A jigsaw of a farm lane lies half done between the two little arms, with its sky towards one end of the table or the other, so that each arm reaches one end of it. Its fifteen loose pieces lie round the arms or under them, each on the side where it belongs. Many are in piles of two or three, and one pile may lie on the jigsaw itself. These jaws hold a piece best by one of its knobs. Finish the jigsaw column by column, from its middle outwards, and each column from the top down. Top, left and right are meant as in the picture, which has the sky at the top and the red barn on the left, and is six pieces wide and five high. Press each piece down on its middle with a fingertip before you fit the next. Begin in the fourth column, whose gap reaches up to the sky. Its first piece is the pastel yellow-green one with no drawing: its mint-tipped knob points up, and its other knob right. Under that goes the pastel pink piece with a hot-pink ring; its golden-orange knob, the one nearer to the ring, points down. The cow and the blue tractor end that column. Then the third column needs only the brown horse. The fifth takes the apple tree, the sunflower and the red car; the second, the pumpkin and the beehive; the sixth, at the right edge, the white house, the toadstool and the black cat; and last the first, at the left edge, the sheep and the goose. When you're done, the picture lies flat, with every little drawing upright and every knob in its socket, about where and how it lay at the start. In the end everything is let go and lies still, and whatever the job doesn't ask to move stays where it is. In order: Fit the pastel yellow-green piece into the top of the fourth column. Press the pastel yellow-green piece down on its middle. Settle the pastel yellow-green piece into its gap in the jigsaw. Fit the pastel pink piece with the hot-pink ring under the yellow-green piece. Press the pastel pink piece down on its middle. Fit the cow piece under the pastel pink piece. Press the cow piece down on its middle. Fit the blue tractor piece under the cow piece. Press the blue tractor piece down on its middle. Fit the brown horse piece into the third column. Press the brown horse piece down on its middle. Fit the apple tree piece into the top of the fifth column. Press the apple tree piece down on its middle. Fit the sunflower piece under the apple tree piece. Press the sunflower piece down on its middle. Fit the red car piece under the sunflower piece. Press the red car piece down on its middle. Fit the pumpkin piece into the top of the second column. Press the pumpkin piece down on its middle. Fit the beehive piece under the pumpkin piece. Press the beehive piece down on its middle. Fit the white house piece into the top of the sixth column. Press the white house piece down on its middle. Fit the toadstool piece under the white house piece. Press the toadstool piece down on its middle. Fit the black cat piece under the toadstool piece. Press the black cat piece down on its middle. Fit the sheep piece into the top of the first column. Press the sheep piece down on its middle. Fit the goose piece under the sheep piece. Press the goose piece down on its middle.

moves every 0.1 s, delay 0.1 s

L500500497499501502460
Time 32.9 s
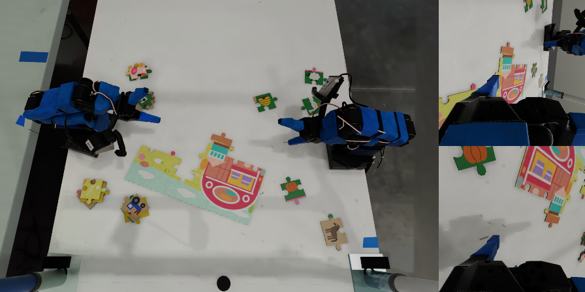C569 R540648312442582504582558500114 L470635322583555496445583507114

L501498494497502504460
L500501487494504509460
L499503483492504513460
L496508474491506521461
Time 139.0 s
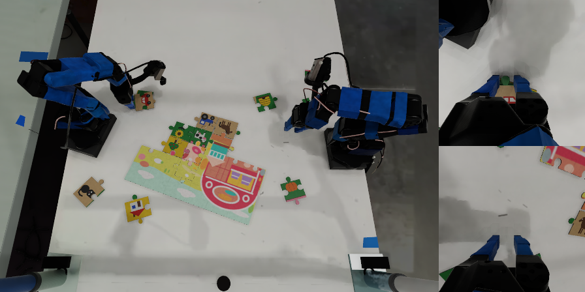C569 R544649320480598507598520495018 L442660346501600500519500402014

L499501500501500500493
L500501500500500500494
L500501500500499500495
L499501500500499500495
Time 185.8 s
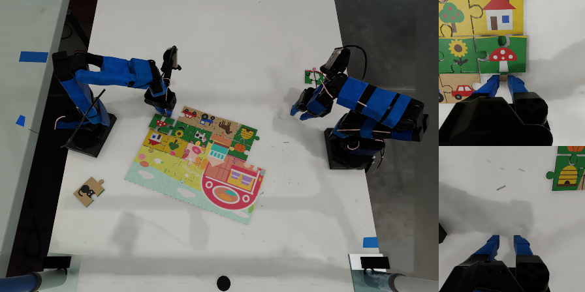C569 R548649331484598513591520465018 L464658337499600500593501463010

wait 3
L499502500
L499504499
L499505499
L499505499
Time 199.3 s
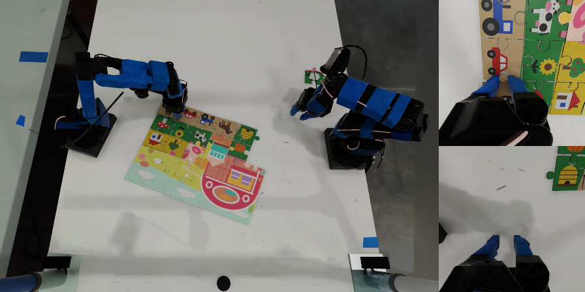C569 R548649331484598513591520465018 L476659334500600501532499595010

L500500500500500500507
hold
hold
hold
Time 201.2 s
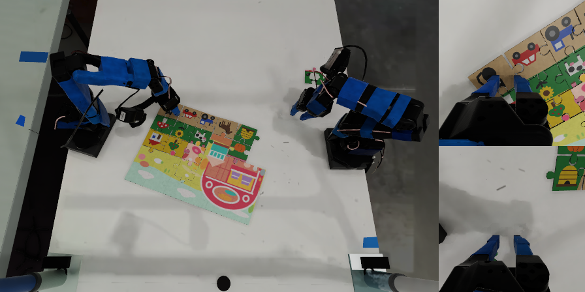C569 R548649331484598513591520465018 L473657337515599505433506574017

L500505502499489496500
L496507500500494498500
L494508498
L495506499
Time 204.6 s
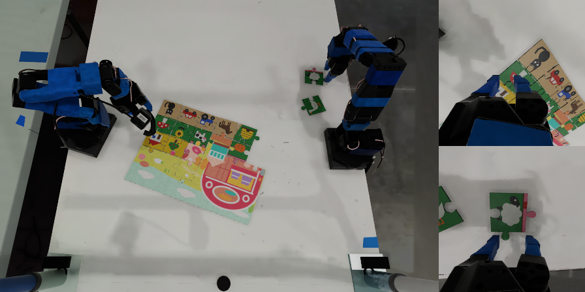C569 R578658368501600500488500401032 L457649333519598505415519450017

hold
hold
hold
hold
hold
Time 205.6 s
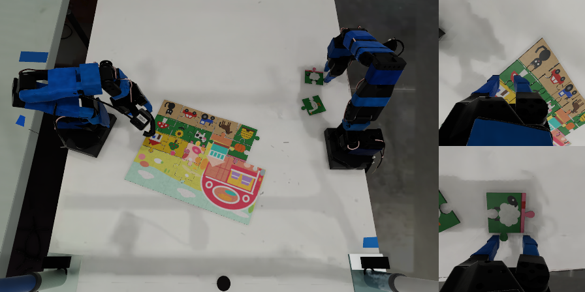C569 R579660368501600501486501401026 L457649333519598505415519451017

R500504498500500500489
R500501498500500500489
R500500498499500500491
R500501497498500500492
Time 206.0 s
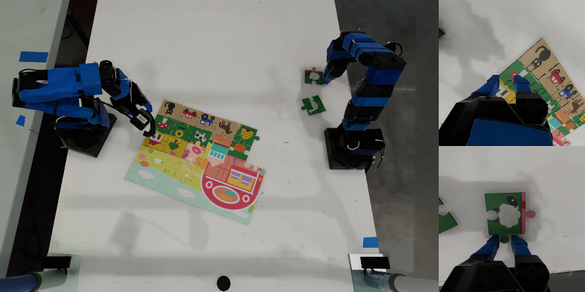C569 R579661368501600503486503401011 L457649333519598505415519451017

R500500499499500500494
R500500499499500500495
R500500499499500500495
R500500499499500500495
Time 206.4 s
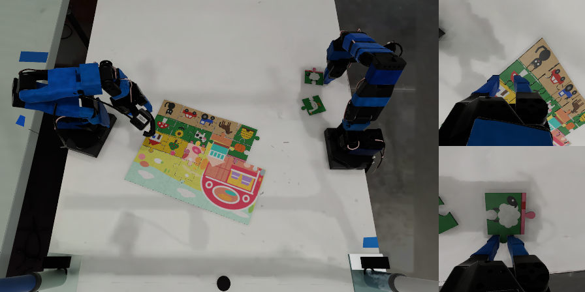C569 R579661368501600503486503401010 L457649333519598505415519451017

R498491501500498500509
R495481503500496500500
R480477503501483500500
R467477502502471500500
R454489495500459500500
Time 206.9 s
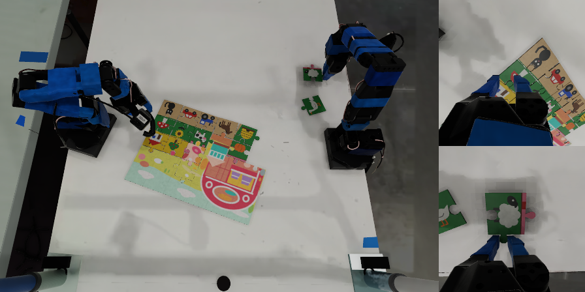C569 R572654368501600500505500400010 L457649333519598505415519451017

R446498491501452500500
R444500482501448500500
R446499477501448500500
R449499471500449499500
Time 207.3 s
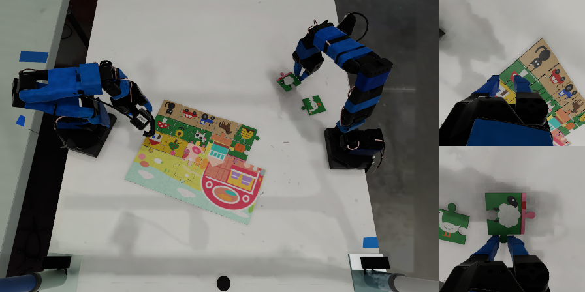C569 R549653362500600502570501428010 L457649333519598505415519451017

R451498467500449500500
R456498461501448500500
R459499456500448499500
R465499452500448499500
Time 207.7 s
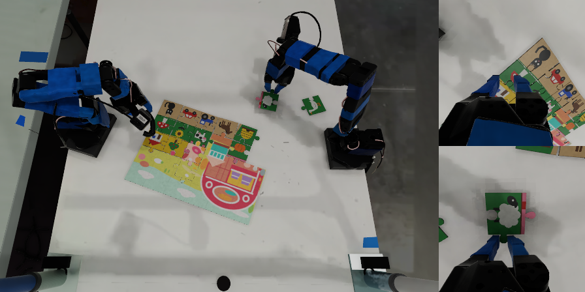C569 R530653347499600502600501495010 L457649333519598505415519451017

R469499450500449500500
R475499447501450500500
R480498445501449500500
R487499449500454500500
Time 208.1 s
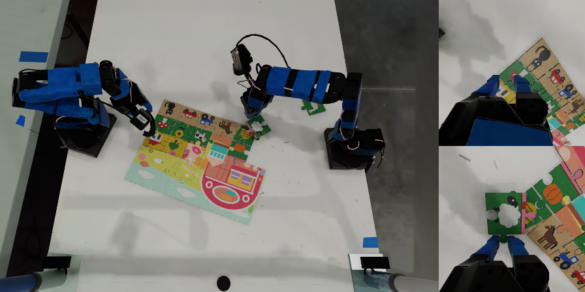C569 R519653325498600501577501564010 L457649333519598505415519451017

R492499454500460500500
R498505464500470499500
R501510471500477500500
R503512483500486500500
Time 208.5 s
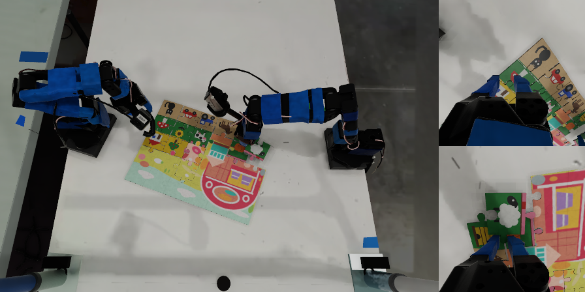C569 R517655310498600500542500591010 L457649333519598505415519451017

R503512490500492500500
R502507496500497500500
R501502497
R499499498
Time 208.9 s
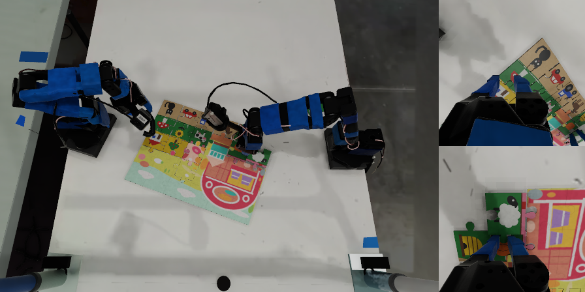C569 R518658307500600500537500593010 L457649333519598505415519451017

R499499498
R499499498
R499499498
hold
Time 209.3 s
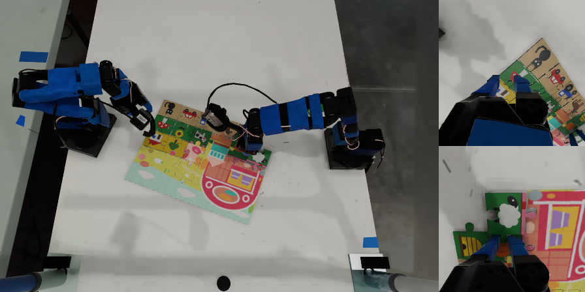C569 R518658307500600500537500593010 L457649333519598505415519451017

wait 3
R500500500500499500500
R501500499500498500500
R501503499
R502505500
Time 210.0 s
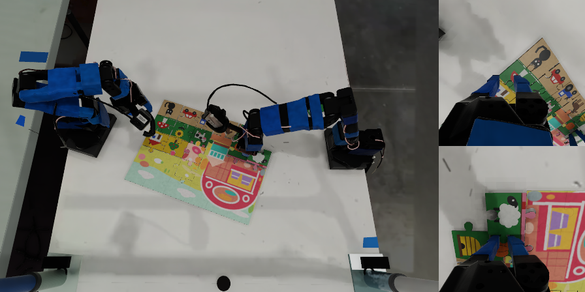C569 R518659307499600500535500594010 L457649333519598505415519451017

R502503500
hold
hold
hold
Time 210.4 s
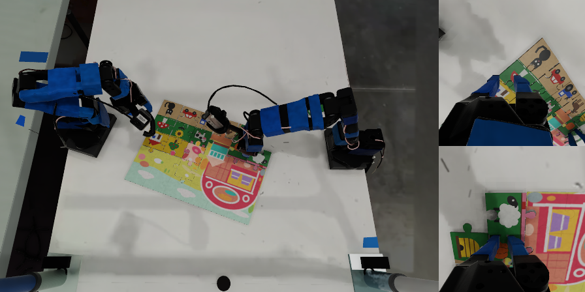C569 R518659307499600500534500594010 L457649333519598505415519451017

R500501500500500500514
R500500500500500500507
hold
hold
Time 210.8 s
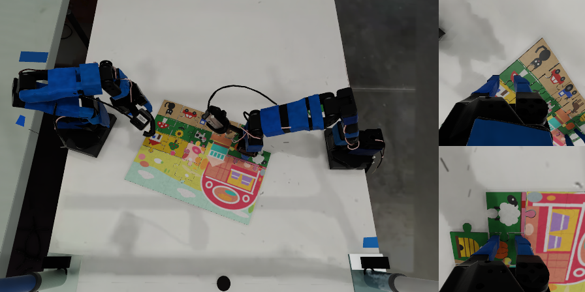C569 R518659307499600500534500594018 L457649333519598505415519451017

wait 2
R499496503500502500500
R498492505500504500500
R500492500500504502500
R503493495500503504500
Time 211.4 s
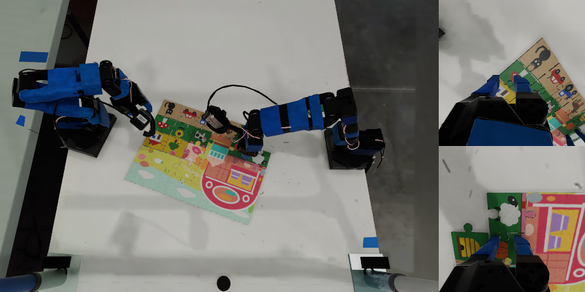C569 R518658307498600500535501594018 L457649333519598505415519451017

R507496491499504507500
R509499489498506509500
R510500490497507509500
R510500491497507509500
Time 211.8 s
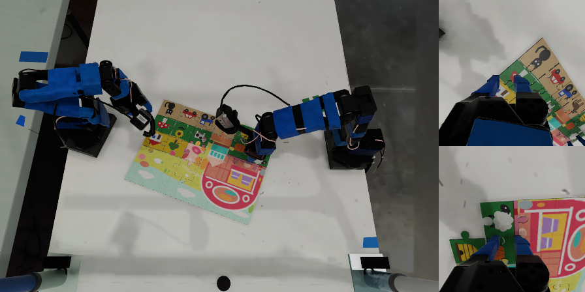C569 R522657303487599499541506591018 L457649333519598505415519451017

R507503493497505506500
R505506496498504503500
R505508499499503502500
R506508500
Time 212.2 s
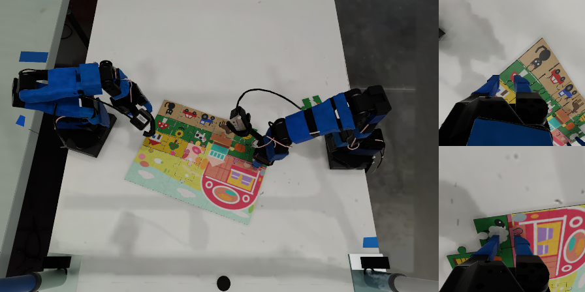C569 R524658301481598498544511589018 L457649333519598505415519451017

R505506501
R504505500
R503503500
R502502500
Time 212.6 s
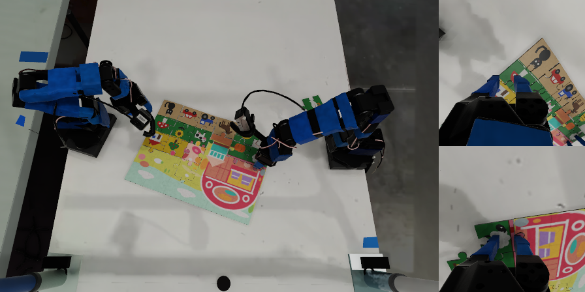C569 R525659301478597497544513589018 L457649333519598505415519451017

R496491500
R489479499
R490483498
R495494499
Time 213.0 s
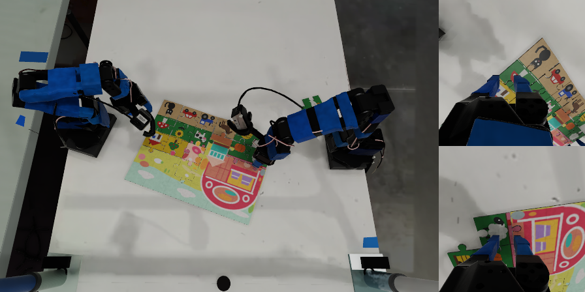C569 R522655301478598497544512589018 L457649333519598505415519451017

hold
hold
R500495506500505499515
R499489510499509499515
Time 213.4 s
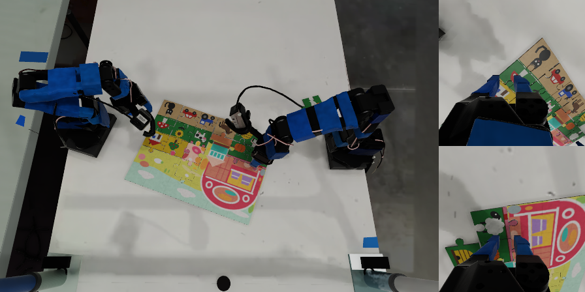C569 R523655301481598498545511589021 L457649333519598505415519451017

R501492523498522499511
R505498534497532498500
R513502543496543496500
R518501546495550495500
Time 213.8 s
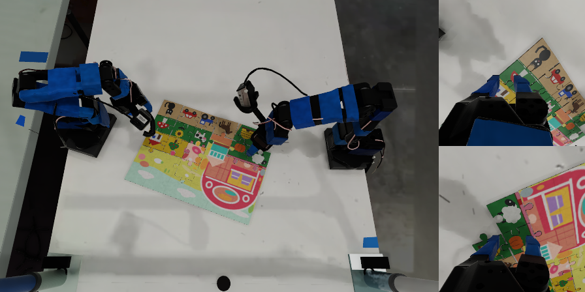C569 R524653313482598502578513561032 L457649333519598505415519451017

R522500545495553496500
R526500542495553496500
R531501538495553496500
R533500534495553497500
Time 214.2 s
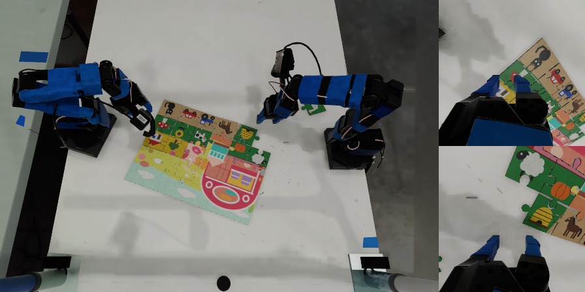C569 R534653331490599506599511488032 L457649333519598505415519451017

R536500528495552497500
R537501523495552497500
R534501517495547497500
R531500512496542498500
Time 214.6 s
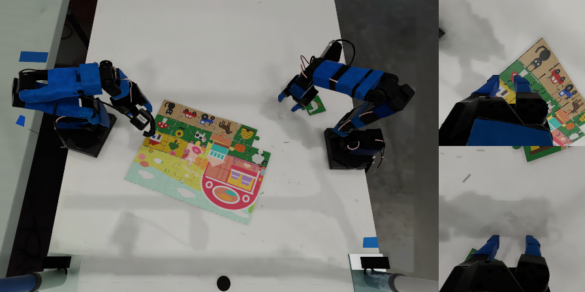C569 R549653342498600504565504425032 L457649333519598505415519451017

R525507508497533499500
R520514506498526499500
R512514505499516500500
R506512503499507500500
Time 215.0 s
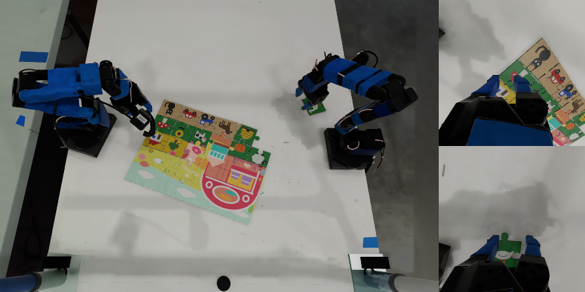C569 R557656344500600501534501406032 L457649333519598505415519451017

R502507502500503500500
R501502501
hold
hold
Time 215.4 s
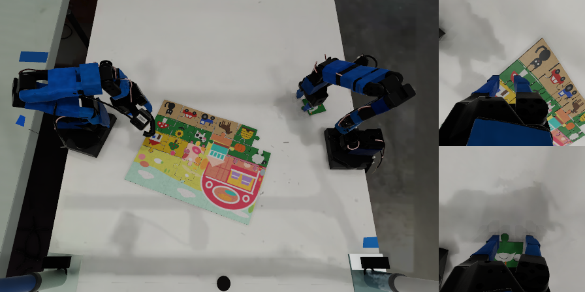C569 R558658344500600501533501406032 L457649333519598505415519451017

R502503501500503500495
R503506500500504500495
R502507499500502500489
R501507499500501500489
R501504500501501501489
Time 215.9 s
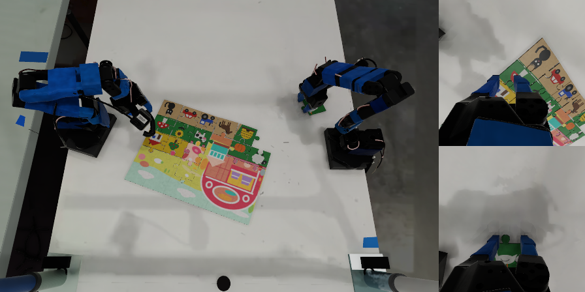C569 R558660345500600502531501405021 L457649333519598505415519451017

R500501500501501501489
R501501499499501500491
R501501499499501500492
R501501499499501500494
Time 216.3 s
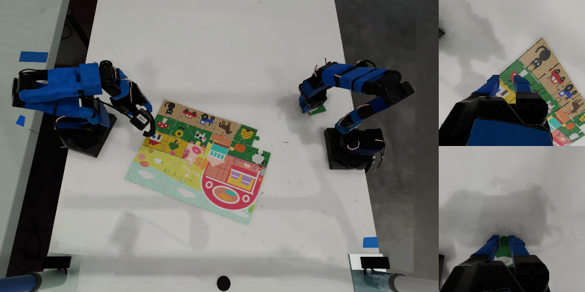C569 R558660345499600503530503405010 L457649333519598505415519451017

R501500500500501500495
R501500500500501500495
R499494500500500500495
R497487501500499500509
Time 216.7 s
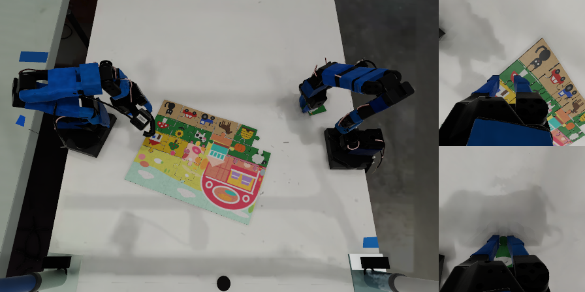C569 R558660344500600502530502405010 L457649333519598505415519451017

R487480499500501500500
R477475498501503501500
R466484488500505501500
R459495480500507501500
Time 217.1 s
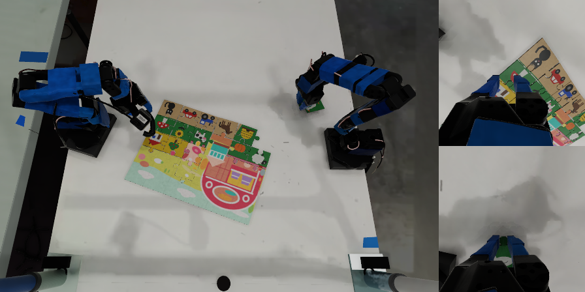C569 R550653343499600502523502403010 L457649333519598505415519451017

R462499475499506501500
R467498475500506501500
R475498478500505501500
R482499481500503500500
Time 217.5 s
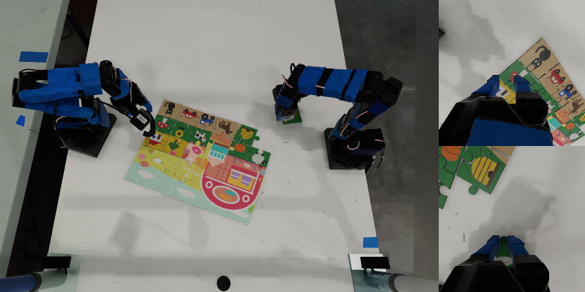C569 R537653333499600501513501401010 L457649333519598505415519451017

R488499487500502500500
R492498491500501500500
R496498495
R498498498
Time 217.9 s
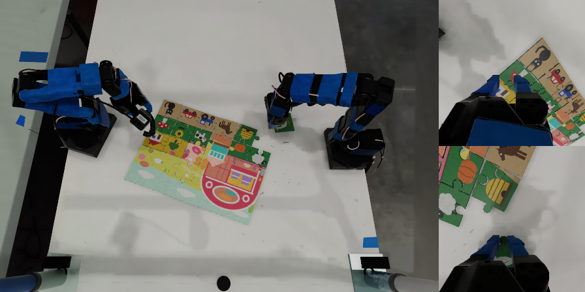C569 R533653329499600501510501401010 L457649333519598505415519451017

hold
hold
R498491499500498500500
R497482499500496500500
R493484492501482501500
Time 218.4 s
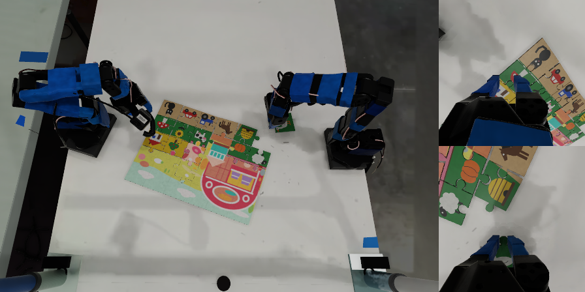C569 R534651329501600500511500401010 L457649333519598505415519451017

R489489485501469501500
R486495478501458500500
R484499475501453501500
R485507476501456500500
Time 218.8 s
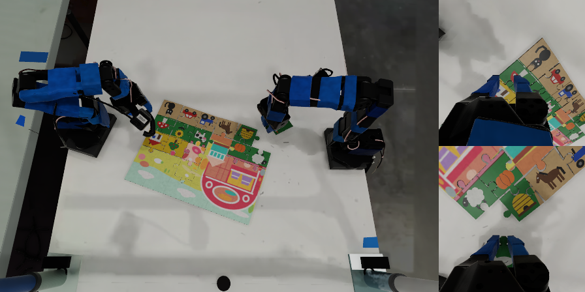C569 R528648322499600501554501416010 L457649333519598505415519451017

R486512478501460500500
R491518481500469501500
R497521484500477502500
R503518489500487500500
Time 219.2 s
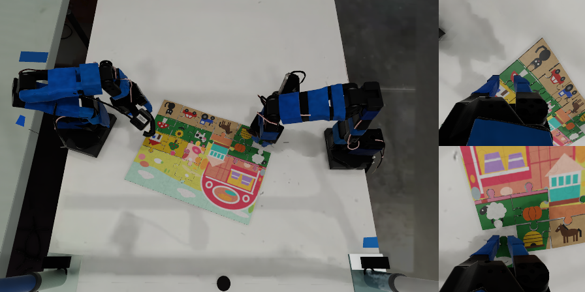C569 R524655313499600501590501456010 L457649333519598505415519451017

R503513494500494500500
R500506497500497501500
R500502499
hold
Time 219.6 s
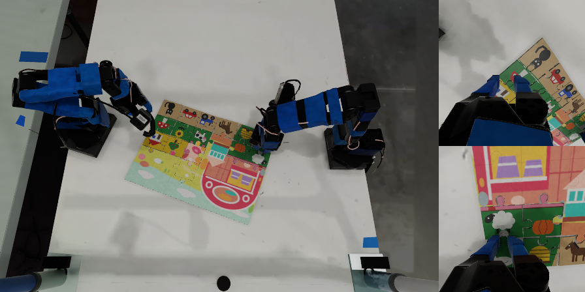C569 R525658311500600501592500460010 L457649333519598505415519451017

hold
R500502498500497501500
R501504498500496501500
R502504499
R500504499
